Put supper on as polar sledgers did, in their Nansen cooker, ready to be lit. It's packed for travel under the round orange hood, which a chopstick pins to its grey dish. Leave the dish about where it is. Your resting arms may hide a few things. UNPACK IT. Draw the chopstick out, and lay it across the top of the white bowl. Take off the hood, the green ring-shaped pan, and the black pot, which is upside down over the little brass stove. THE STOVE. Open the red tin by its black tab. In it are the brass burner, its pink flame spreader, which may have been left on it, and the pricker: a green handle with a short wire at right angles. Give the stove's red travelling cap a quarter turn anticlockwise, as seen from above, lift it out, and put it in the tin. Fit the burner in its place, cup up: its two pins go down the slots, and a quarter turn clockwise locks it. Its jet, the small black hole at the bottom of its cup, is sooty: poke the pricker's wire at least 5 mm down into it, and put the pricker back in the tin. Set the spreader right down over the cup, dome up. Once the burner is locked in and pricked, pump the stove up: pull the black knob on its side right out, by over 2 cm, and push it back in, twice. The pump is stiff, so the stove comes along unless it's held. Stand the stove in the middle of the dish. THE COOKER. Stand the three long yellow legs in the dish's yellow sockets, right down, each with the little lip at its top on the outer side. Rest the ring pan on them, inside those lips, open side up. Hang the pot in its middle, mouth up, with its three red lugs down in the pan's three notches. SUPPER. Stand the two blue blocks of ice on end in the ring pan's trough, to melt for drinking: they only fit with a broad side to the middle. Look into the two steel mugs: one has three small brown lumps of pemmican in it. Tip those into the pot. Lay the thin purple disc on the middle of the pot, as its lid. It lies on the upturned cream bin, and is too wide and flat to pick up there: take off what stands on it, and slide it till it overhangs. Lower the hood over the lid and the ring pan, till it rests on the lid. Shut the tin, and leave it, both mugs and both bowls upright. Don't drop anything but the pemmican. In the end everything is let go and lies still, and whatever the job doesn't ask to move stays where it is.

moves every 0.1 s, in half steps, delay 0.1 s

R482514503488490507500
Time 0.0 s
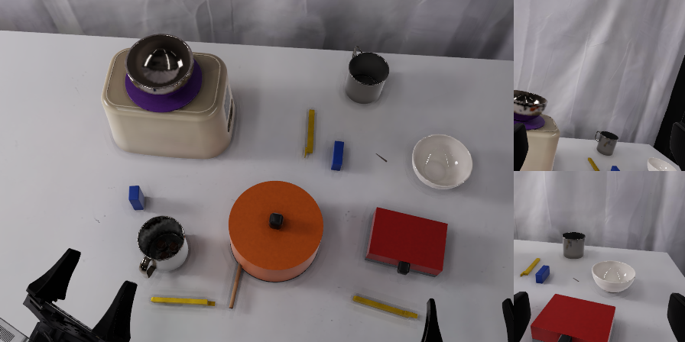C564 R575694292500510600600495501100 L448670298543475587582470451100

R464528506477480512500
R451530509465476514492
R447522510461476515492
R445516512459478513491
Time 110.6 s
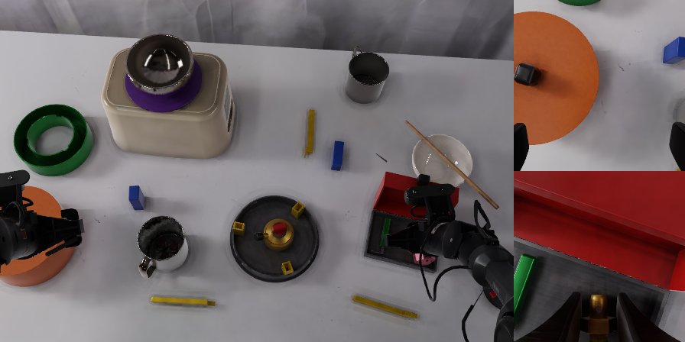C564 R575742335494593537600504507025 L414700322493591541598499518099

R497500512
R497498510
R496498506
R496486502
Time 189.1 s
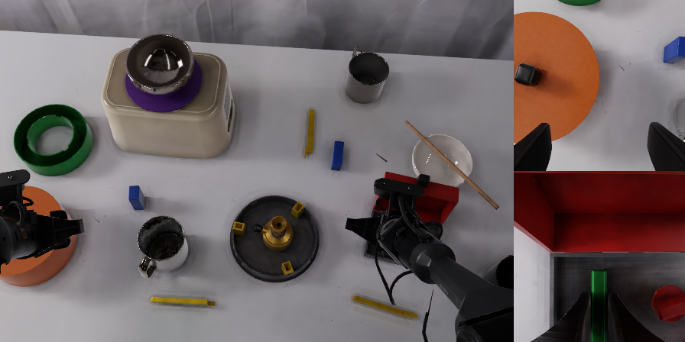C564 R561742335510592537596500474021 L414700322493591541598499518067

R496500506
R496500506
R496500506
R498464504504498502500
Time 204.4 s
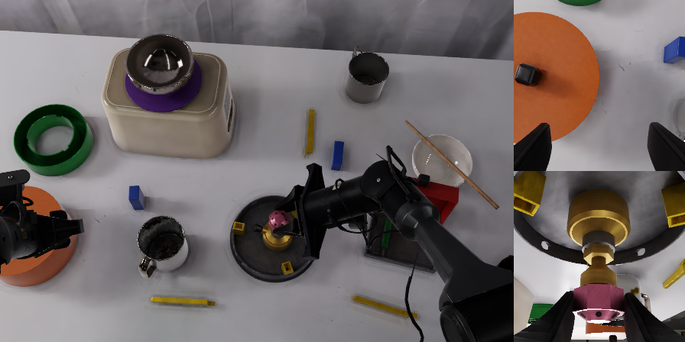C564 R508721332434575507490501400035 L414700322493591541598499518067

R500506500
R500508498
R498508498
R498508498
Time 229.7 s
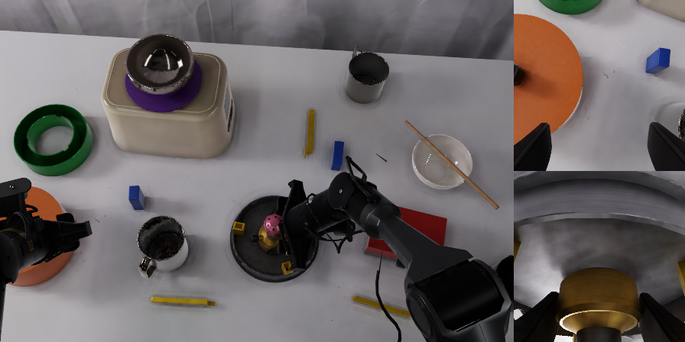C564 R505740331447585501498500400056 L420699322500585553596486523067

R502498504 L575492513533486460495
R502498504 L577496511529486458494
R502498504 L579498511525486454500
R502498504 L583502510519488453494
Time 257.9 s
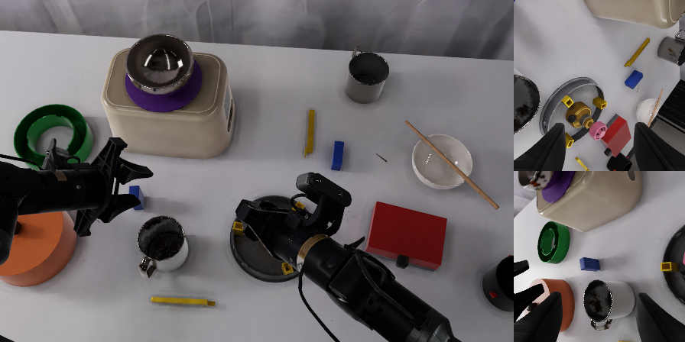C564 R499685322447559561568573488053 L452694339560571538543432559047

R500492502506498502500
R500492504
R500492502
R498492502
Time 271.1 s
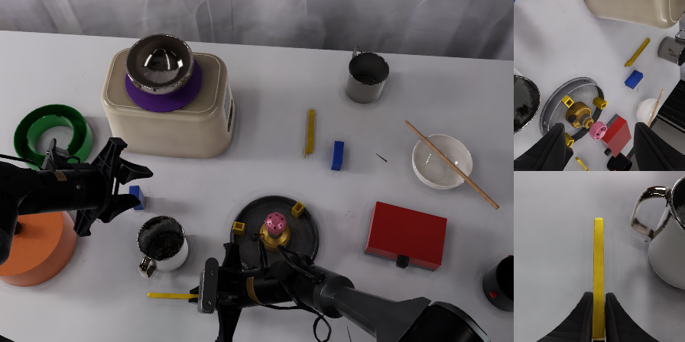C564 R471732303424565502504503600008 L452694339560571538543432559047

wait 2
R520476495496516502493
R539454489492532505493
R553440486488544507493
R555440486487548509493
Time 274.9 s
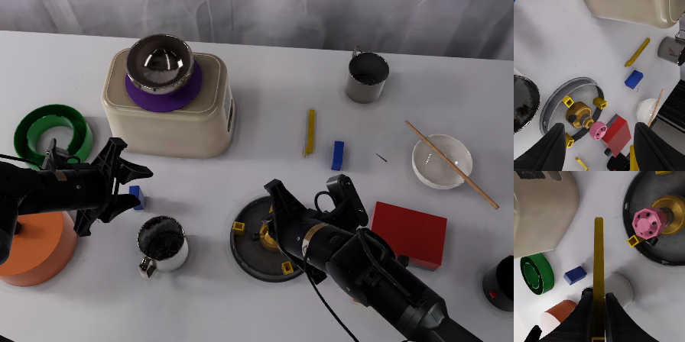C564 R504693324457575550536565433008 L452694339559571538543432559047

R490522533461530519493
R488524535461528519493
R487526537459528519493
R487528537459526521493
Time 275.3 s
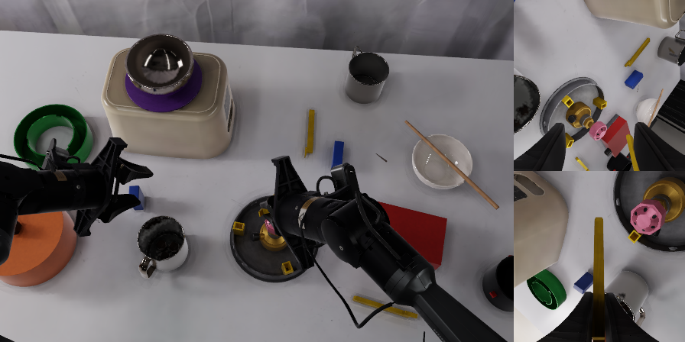C564 R503695330456580542517553417008 L452694339559571538543432559047

R483530539459526521493
R481532541457524521493
R477534544457524523493
R477536546457522523493
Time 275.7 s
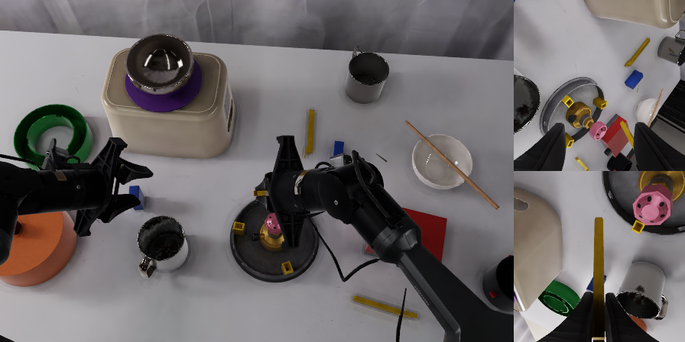C564 R500698337452582531498535406008 L452694339559571538543432559047

R473538546459520523493
R473538542463516521493
R476534534469512518493
R482532525475510514493
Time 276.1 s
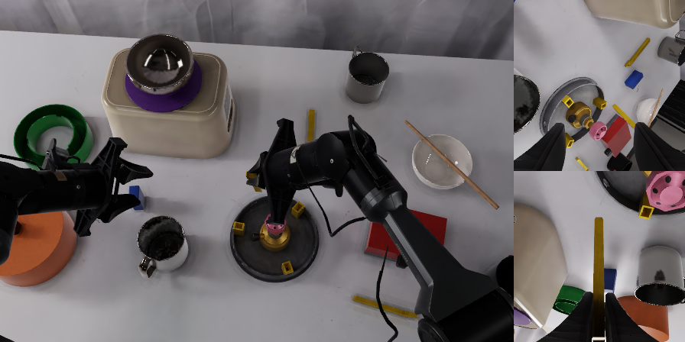C564 R496702345446581521486516402008 L452694339559571538543432559047

R485532519481506511493
R487530513485504509493
R489528511486504507493
R491524509488504507493
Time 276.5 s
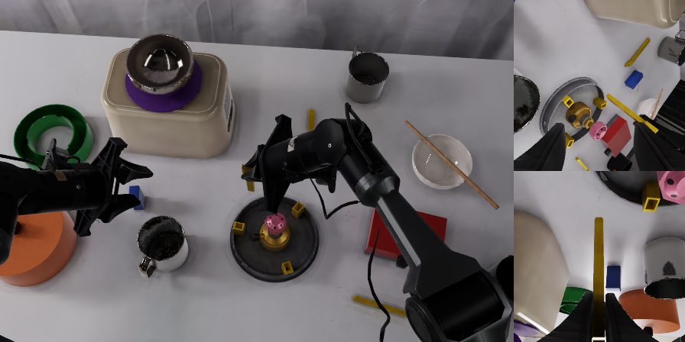C564 R494705348442580517482508402008 L452694339559571538543432559047

R491524509488504507493
R491524511488502507493
R493522509488502505493
R494518504490502503493
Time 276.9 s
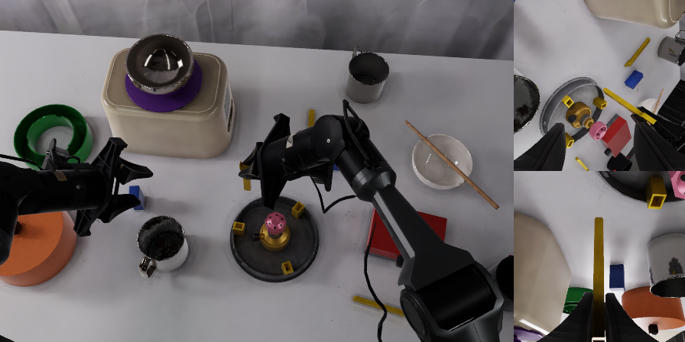C564 R493707350440579516480505402008 L452694339559571538543432559047

R496516500492502503493
R496512498494500502493
R498512498
R498512498
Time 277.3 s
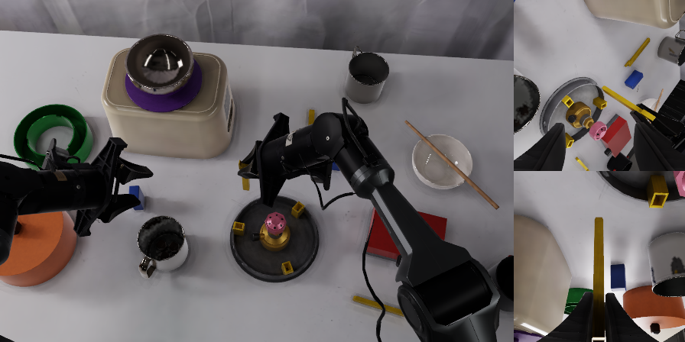C564 R493708350440579515480503402008 L452694339559571538543432559047

R498514498
R498512498
R498514498
R498514498
R498512498
R498514498
R498514498
R498514498
R498514498
R498514498
R498512498
R498508498
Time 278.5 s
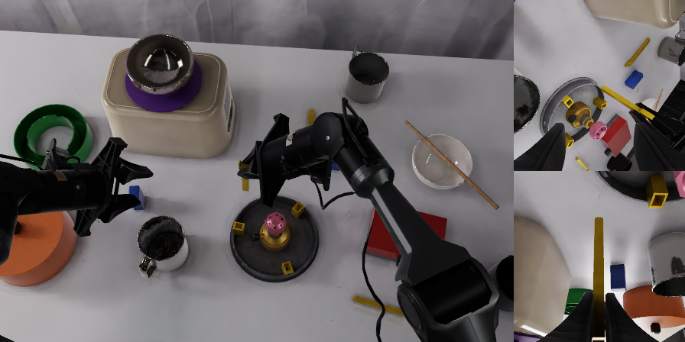C564 R493708350440579515479502402008 L452694339559571538543432559047

R498508498
R498508498
R498508498
R498508498
R500506498
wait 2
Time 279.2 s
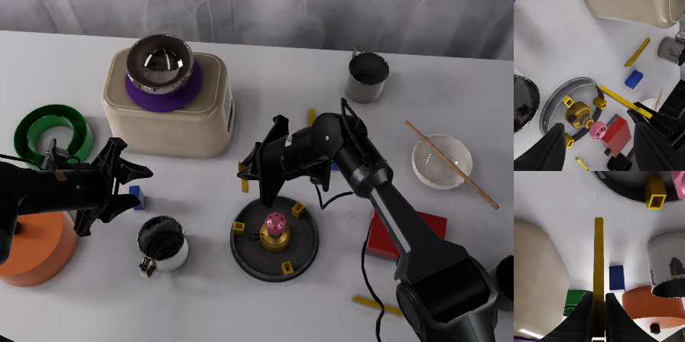C564 R493709350440579514479501402008 L452694339559571538543432559047

hold
R504522478495500508493
R507540455487500517493
R510552441486500523493
R507534455491502521493
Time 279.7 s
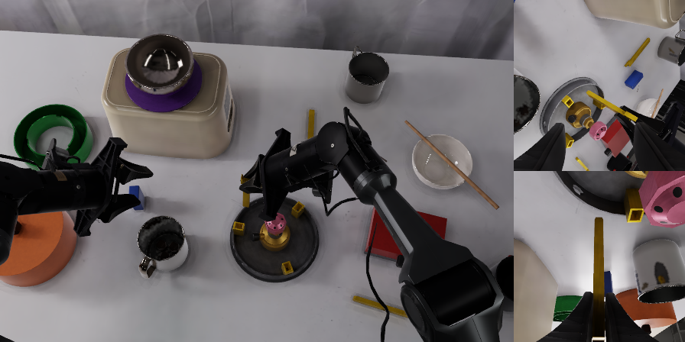C564 R494716343435575506481491402008 L452694339559571538543432559047

R494484496504502506493
R482440531514502493493
R483448511508502497493
R486482473496500506493
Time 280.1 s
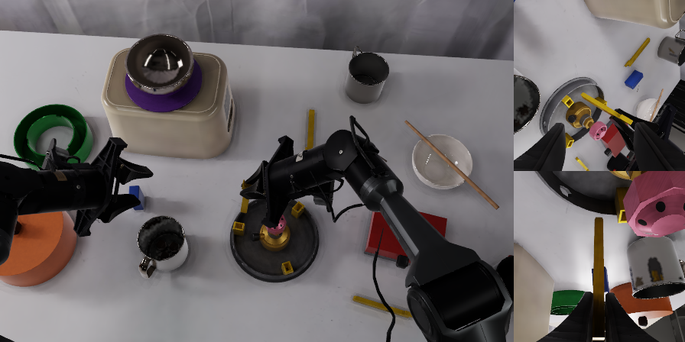C564 R493711345433573511478494403008 L452694339559571538543432559047

R490514447487498511493
R488516447489498515493
R490510469495498510493
R491506487500500506493
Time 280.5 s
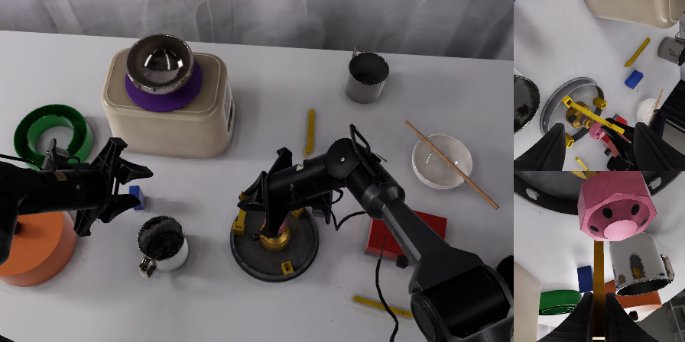C564 R492715337428570503481484403008 L452694339559571538543432559047

R494506496
R496512498
R496512498
R496514496
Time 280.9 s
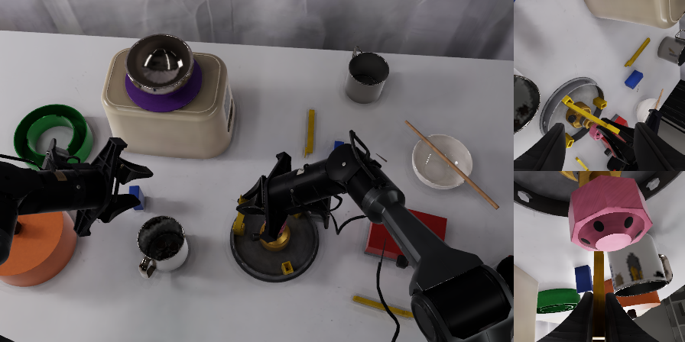C564 R492716337428569504480485403008 L452694339559571538543432559047

R498518496
R500520496
R504520496
R508520497
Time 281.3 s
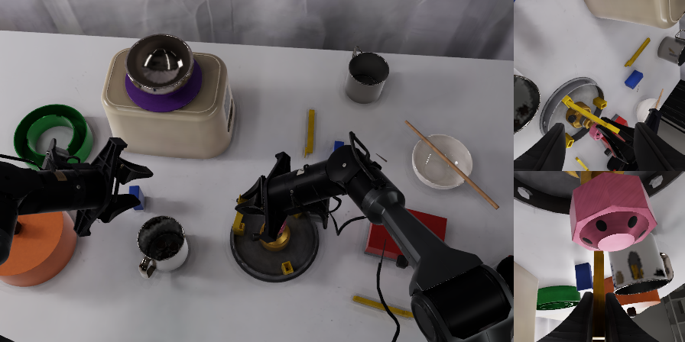C564 R491716337427568505481486403008 L452694339559571538543432559047

R510520497
R512520499
R516522501
R518522501
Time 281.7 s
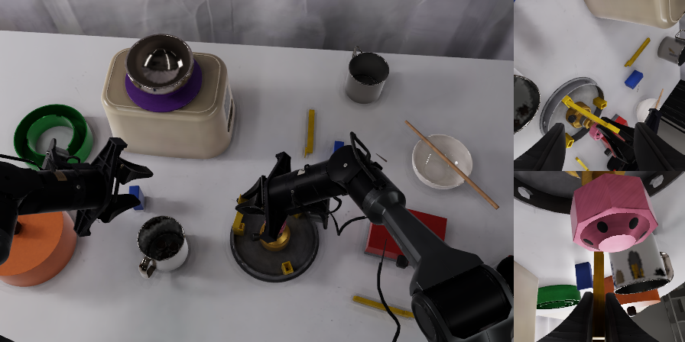C564 R492716337426567505481486403008 L452694339559571538543432559047

R518520501
R518520501
R512520497500500494493
R506518498503500492493
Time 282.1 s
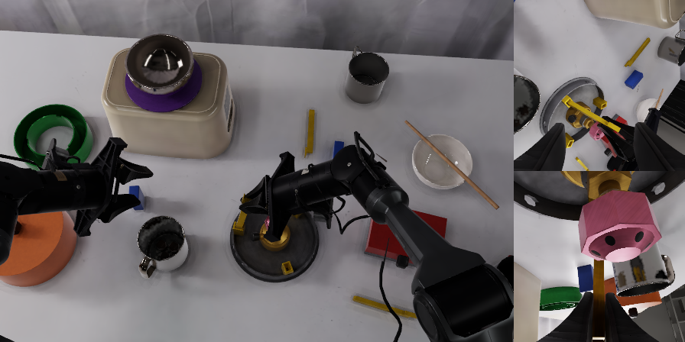C564 R493717338426568505480486403008 L452694339559571538543432559047

R502518496505500488493
R498518494507500485493
R495516492507500483493
R495512492509500485493
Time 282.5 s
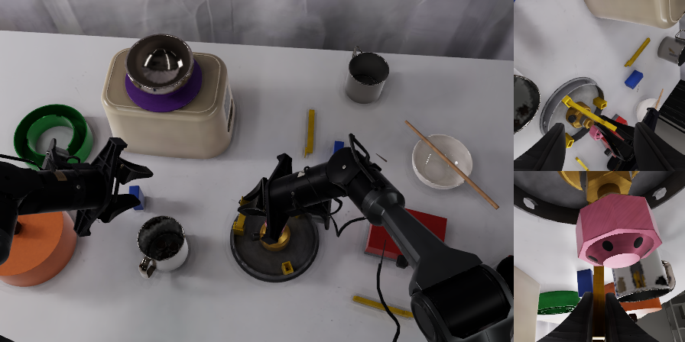C564 R492719337429571506480489403008 L452694339559571538543432559047

R496508494509500483493
R491510493511500483493
R493510492509500485493
R494508494509500485493
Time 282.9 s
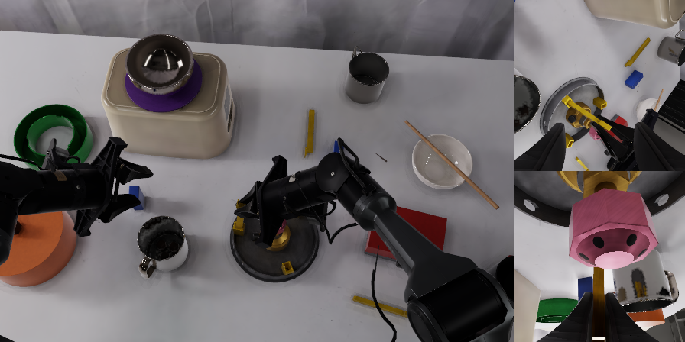C564 R491720336434575509480494402008 L452694339559571538543432559047

R489508493509500485493
R491506493507502487493
R496500496507500491493
R498496496
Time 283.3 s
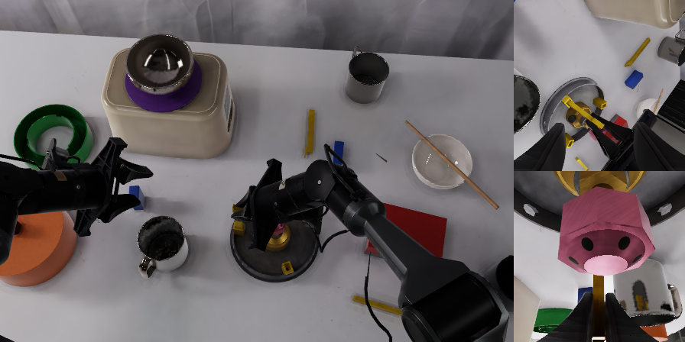C564 R490722336439579512480499402008 L452694339559571538543432559047

R498494498
R498494496
R498494496
R498494498
R500494498
R500494498
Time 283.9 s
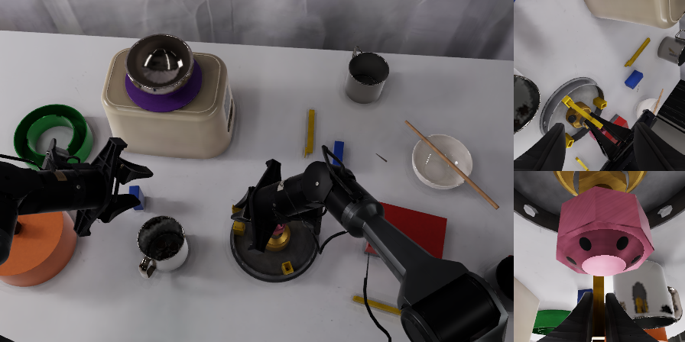C564 R490722336440579512480499402008 L452694339559571538543432559047

R500494498
R500494498
R500494498
R498494498
R500496498
hold
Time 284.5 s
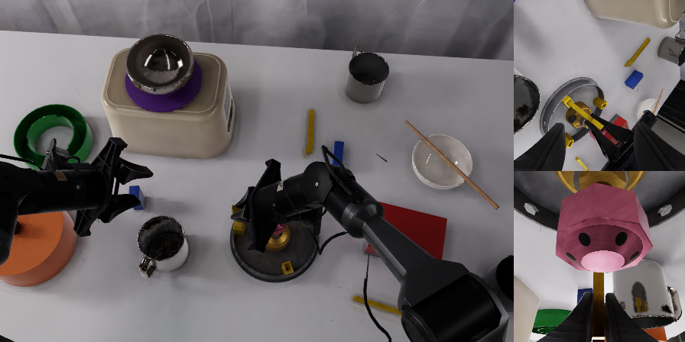C564 R490721335440579512480500402008 L452694339559571538543432559047

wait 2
R500514498
R498530498
R500528500
R500520500
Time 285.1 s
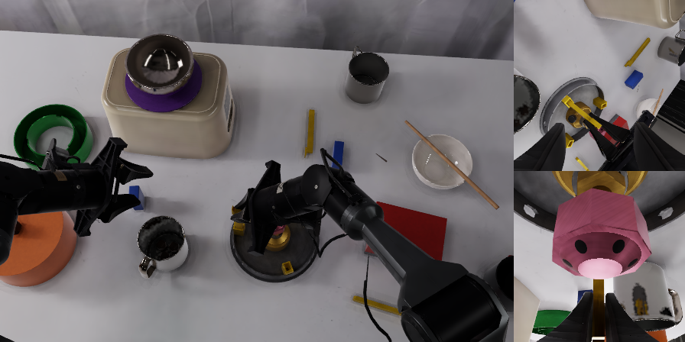C564 R490723335440579513480501402008 L452694339559571538543432559047

R500516500498500500515
R500514500496500500515
R500514500496500500511
R500514500
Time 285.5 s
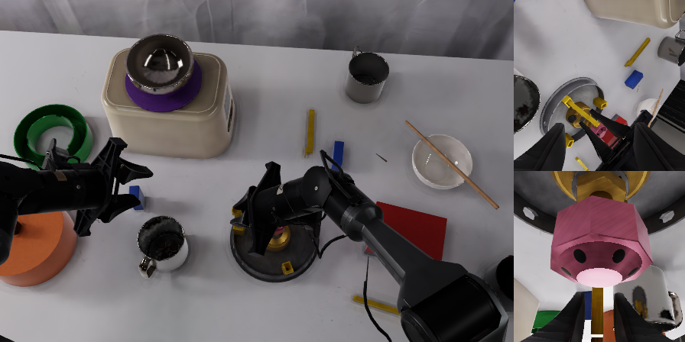C564 R490723335440579513480501402021 L452694339559571538543432559047

R500514500
R500514500
R522486500502498498500
R548456501506496496500
R553452514519490489500
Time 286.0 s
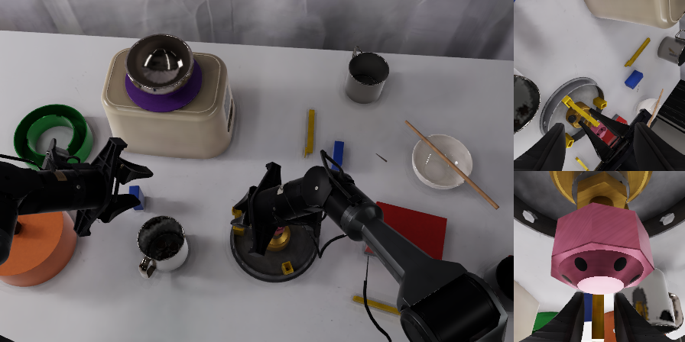C564 R492722336440579514480501402021 L452694339559571538543432559047

R546460527531482482500
R535478536536478475500
R529484542538476473500
R527484546540474471500
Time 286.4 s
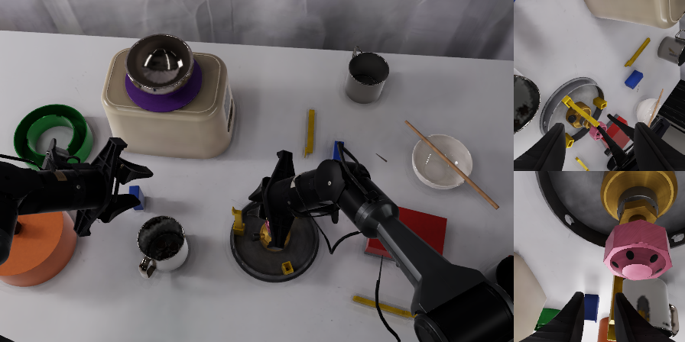C564 R498719339447583520492518402021 L452694339559571538543432559047

R527486548540474471500
R526490550540474469500
R524496551538474469500
R524500551536474467500
